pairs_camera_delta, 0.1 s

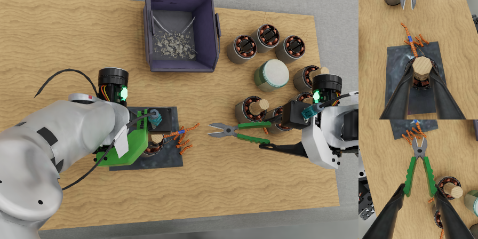R 135 20 683, -76 7 65, 13 -96 26, 36. L -38 28 670, 56 18 81, -1 98 -21, 18. Camera 712, 32 -20 -93

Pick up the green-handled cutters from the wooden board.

R: position x=-9 y=-9 z=-8 rotation rx=+1.5 ry=+2.7 rz=-6.0 grip=-2 | L: position x=-3 y=+2 z=+2 rotation rx=-0.1 ry=-0.6 rz=+0.1 grip=-12
